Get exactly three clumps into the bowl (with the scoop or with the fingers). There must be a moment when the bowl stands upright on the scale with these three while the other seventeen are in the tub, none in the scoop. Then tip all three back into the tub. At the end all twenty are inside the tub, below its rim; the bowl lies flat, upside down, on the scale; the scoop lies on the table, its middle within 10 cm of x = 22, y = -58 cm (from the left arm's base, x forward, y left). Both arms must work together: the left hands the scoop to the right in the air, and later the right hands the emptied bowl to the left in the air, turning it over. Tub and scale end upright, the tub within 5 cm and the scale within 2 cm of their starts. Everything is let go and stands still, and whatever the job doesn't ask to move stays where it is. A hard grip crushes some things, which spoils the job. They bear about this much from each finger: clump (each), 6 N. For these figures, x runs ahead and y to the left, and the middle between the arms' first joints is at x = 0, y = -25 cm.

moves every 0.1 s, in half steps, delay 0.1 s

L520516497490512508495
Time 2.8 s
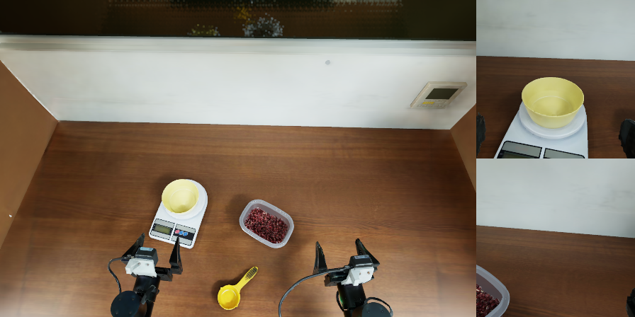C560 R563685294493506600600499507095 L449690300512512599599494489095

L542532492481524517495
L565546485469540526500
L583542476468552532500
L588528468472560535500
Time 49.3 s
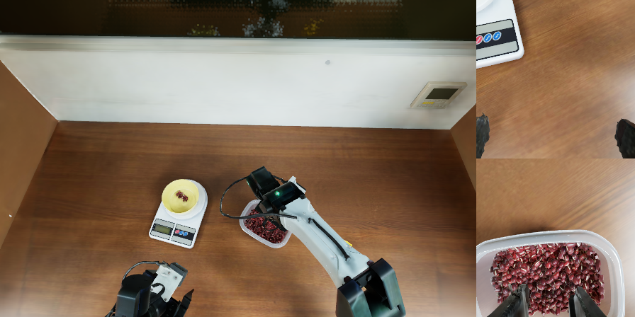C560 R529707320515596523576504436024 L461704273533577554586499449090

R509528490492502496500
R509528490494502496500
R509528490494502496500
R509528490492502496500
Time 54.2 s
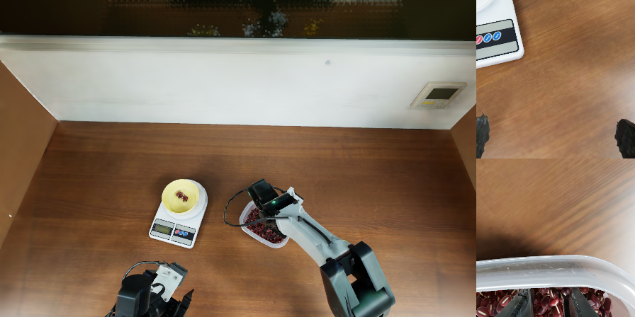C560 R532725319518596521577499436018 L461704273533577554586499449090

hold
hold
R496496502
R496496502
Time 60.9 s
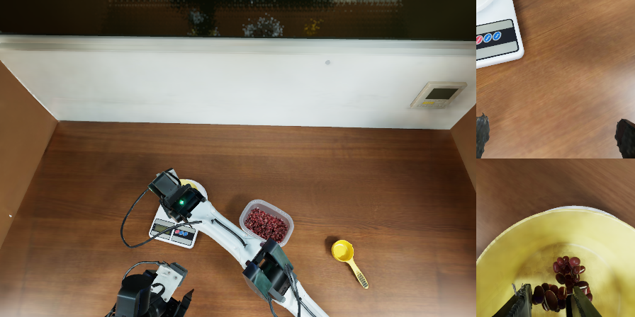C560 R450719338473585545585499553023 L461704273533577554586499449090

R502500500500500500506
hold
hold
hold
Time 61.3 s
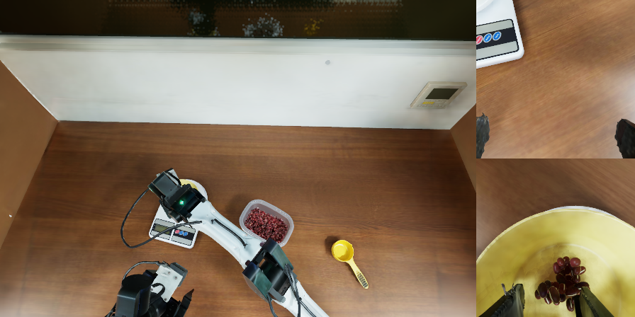C560 R450720338473585545585499553031 L461704273533577554586499449090

R500468502502500504500
R498438504506502510500
R494404502511498513500
R492372502517496517500
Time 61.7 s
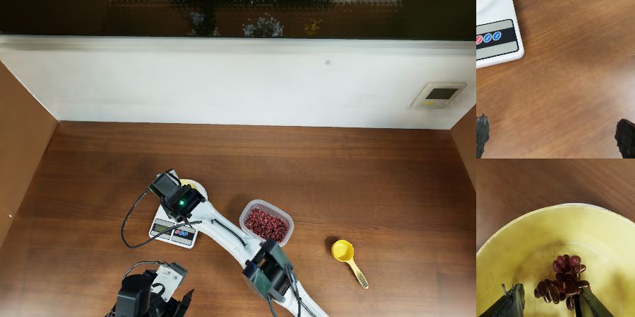C560 R450720338473585545585499553031 L461704273533577554586499449090

R479372489524480507500
R471394473528466495500
R466436458531454480500
R466468454531448472500
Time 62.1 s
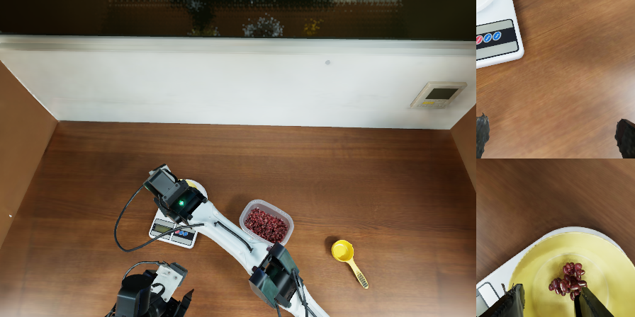C560 R447707335466580549579496561031 L461704273533577554586499449090

R476484459528450469500
R480486469528454469500
R491490484523468477500
R498502494515480483500
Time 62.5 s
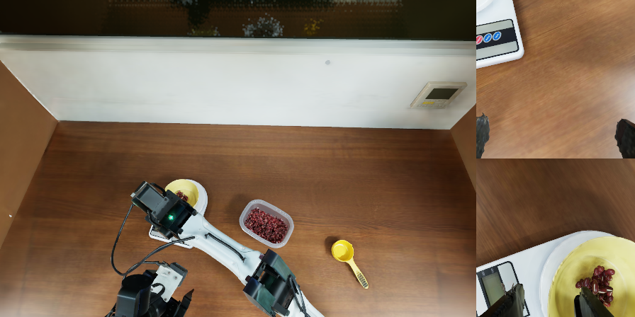C560 R441709327465580548558478578031 L461704273533577554586499449090

R506500502509490490500
R506490508506498496500
R506488508
R504486508
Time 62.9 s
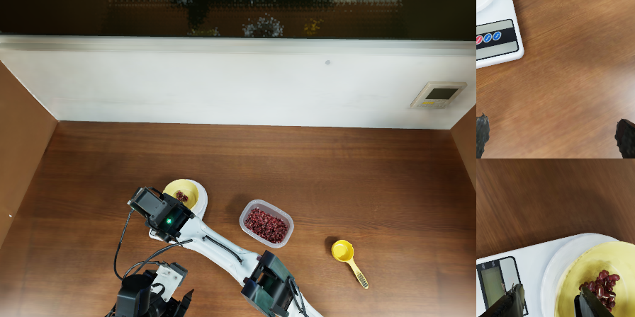C560 R441711326466581548551473581031 L461704273533577554586499449090

R504486508
R504486508
R504486508
R502484506
R500484506
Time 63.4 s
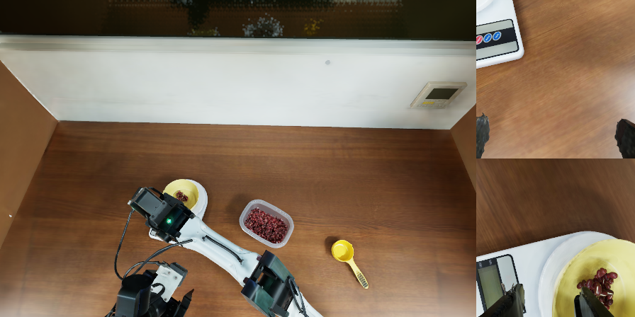C560 R441711327467581549552472581031 L461704273533577554586499449090

R498484506
R498484504
R498488504
R498494502
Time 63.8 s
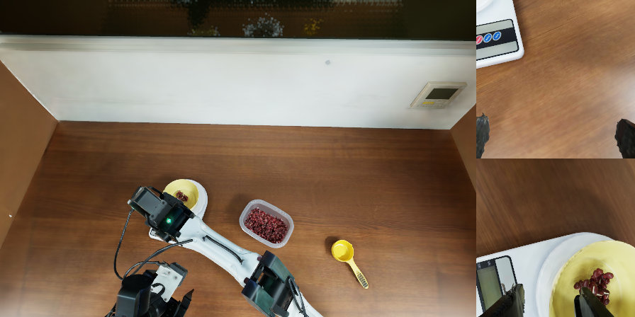C560 R441710327467580550552471581031 L461704273533577554586499449090

R498494500
R498494500
hold
hold
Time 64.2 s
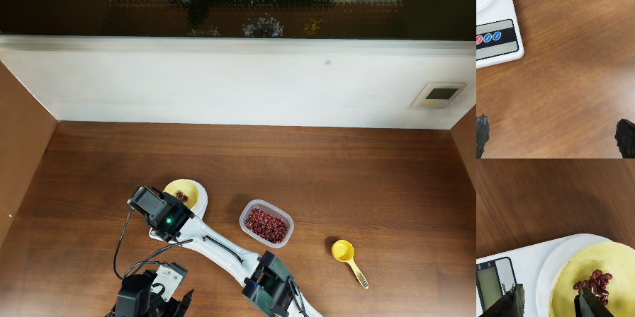C560 R441710327467580550552471580031 L461704273533577554586499449090

R502512504
R506526508
R508540508
R518558501496498494500
R520556505496498494500
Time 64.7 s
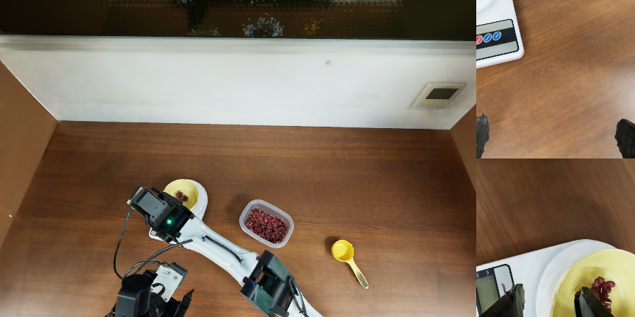C560 R440712328465579551552471580031 L461704273533577554586499449090

R520552507
R518538503
R514530497
R510522494
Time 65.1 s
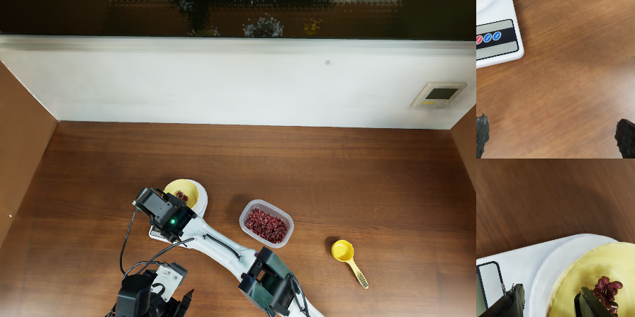C560 R442717330466579551552470580031 L461704273533577554586499449090

R508516494
R508516494
R508516494
R506512496
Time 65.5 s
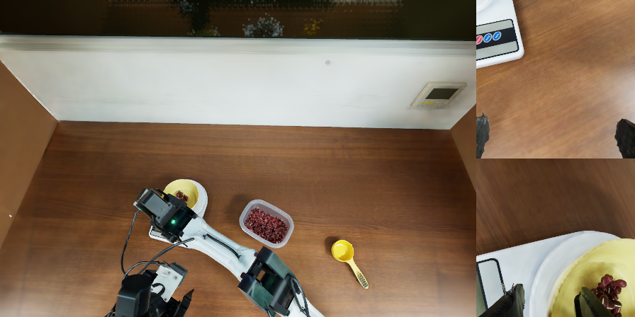C560 R442718329467580551551470580031 L461704273533577554586499449090

R504504500
R502498500
hold
R498494500
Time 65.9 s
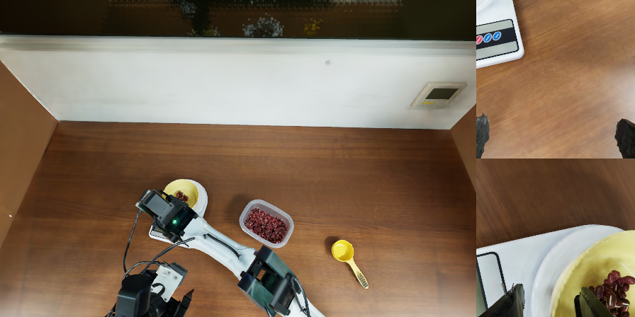C560 R443720329467581549551471581031 L461704273533577554586499449090

R498494500
R498494500
R498496500
hold
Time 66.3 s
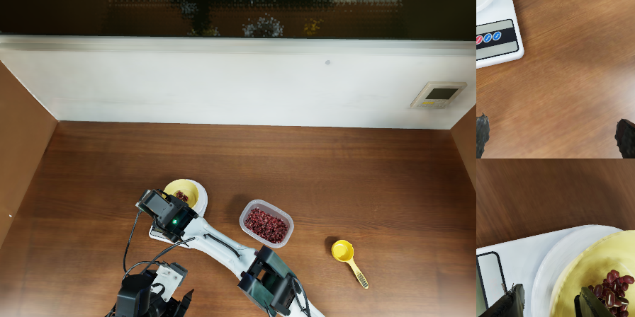C560 R443720329467580549551471581031 L461704273533577554586499449090

hold
hold
R498498500502500500469
R498498500502500500469
R498498500500500500490
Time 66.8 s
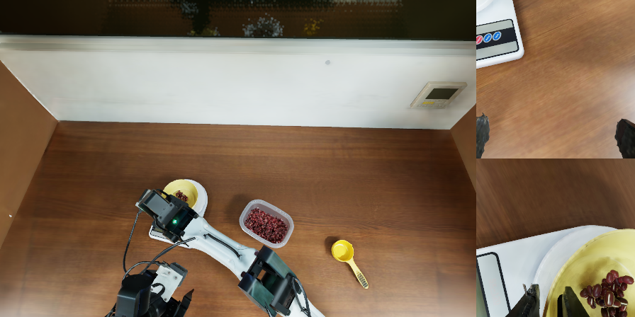C560 R443719329467580550551471581008 L461704273533577554586499449090

R500504498500500500495
R500504500500500500495
R500504498500500500495
R500504500
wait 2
R502504500
R500482500502500502495
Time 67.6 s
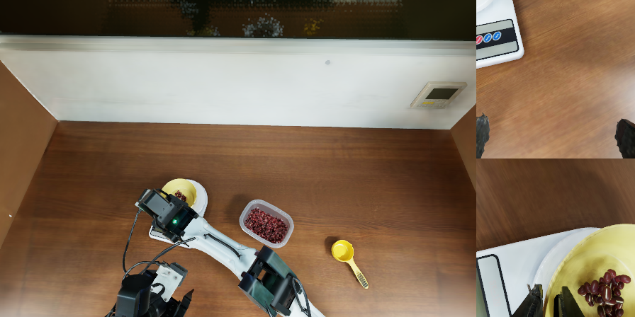C560 R443719329466580550551471581006 L461704273533577554586499449090

R498456502504500506495
R496426502508500510495
R496400504511500515495
R514388501509516518495
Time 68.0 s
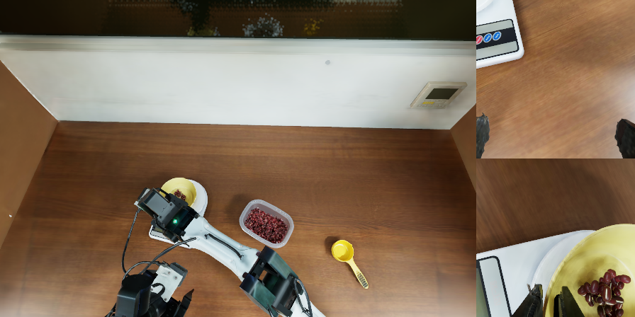C560 R442715329465578551552471580006 L461704273533577554586499449090

R530392501503532518495
R552422497495552516495
R566452499489568515495
R572470500487578515495
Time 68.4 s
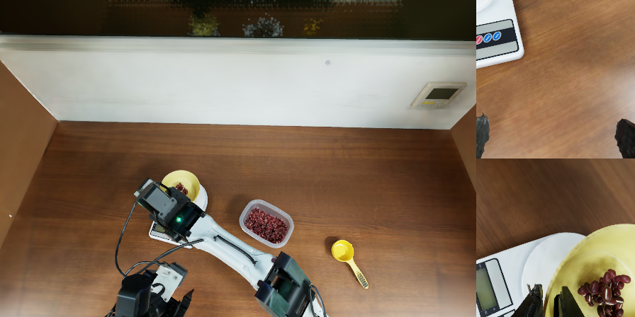C560 R448700329467576556564475572006 L461704273533577554586499449090

R572476498487582515495
R566462501491584518495
R558444507497586524495
R563444511500584534495
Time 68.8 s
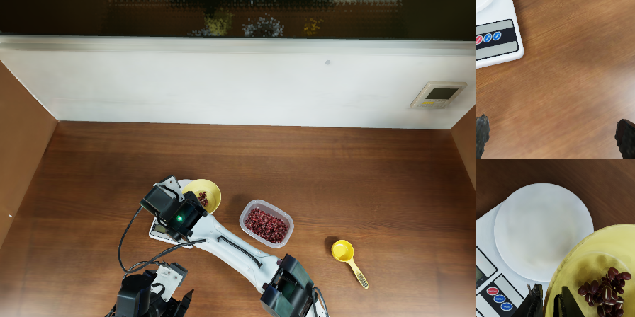C560 R461700326489583555587481546006 L461704273533577554586499449090

R571458514500580538495
R587466512498570546495
R601464517503564552495
R605462519503556558495
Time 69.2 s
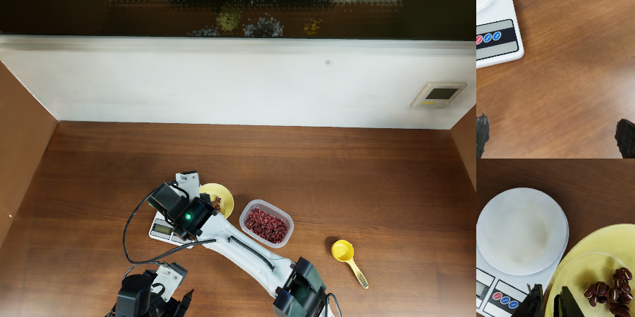C560 R471694326493582557599499513006 L461704273533577554586499449090

R601468511501550558495
R590480505499542558495
R584490502497538556495
R572498496497528556495
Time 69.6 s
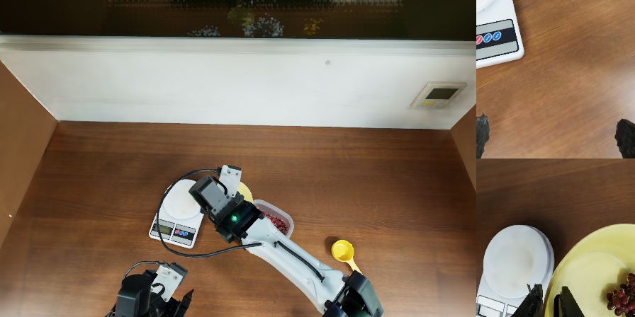C560 R487688329482575564594531489006 L461704273533577554586499449090

R562500493499520558495
R547504488501510556495
R539510484501504554495
R533514482503500552495
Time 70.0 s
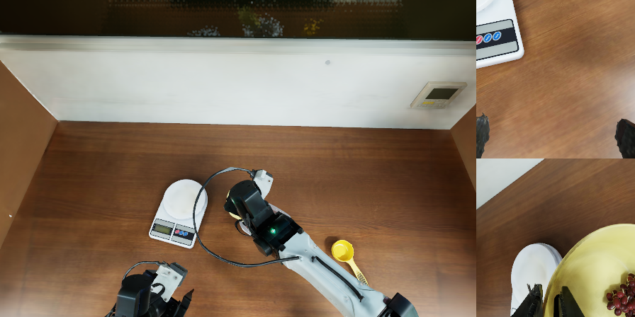C560 R498685329467563570578561482006 L461704273533577554586499449090

R531516480501498552495
R527516481500496548495
R525514481500496546495
R521514481498494542495
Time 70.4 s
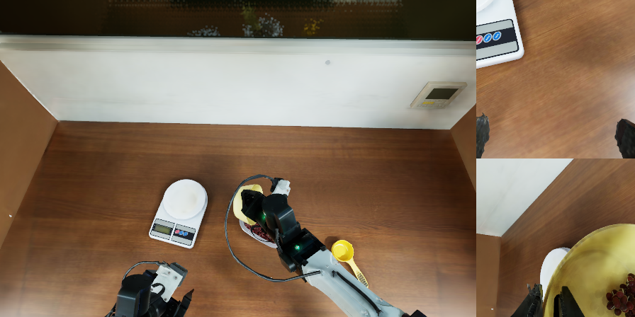C560 R505685328452546575557581487006 L461704273533577554586499449090

R521516483498494538495
R521514485498494536495
R521514485498494534495
R521514485498494534495
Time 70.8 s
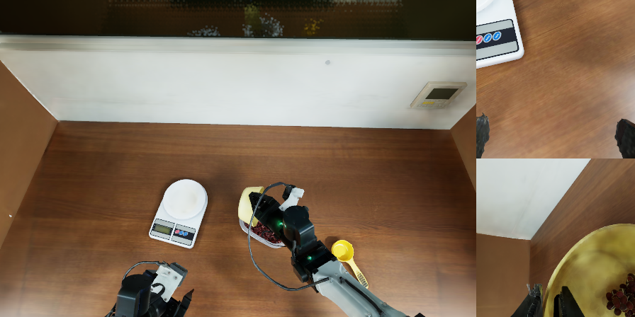C560 R510686326444531577540592492006 L461704273533577554586499449090

R521512485498496534495
R521516487496496534495
R523524489496494534495
R522532491492494532495
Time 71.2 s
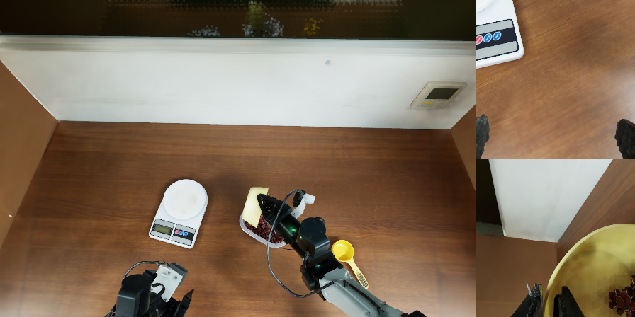C560 R515683324439513579521598501006 L461704273533577554586499449090

R520544491487494529495
R508542494485494519495
R502538498484494509495
R498534500486496503495
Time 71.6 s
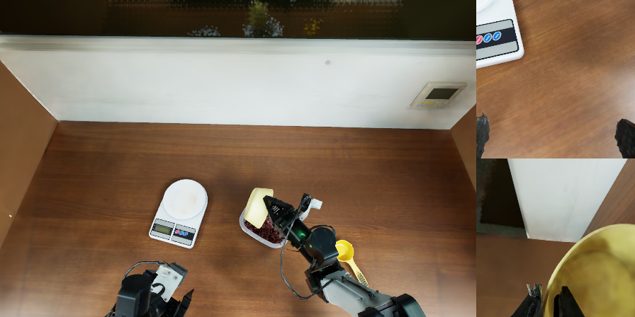C560 R519683323437503578507600502006 L461704273533577554586499449090

R498528502488498503495
R498528504490498500495
R498528504490498500495
R500522504492500500495
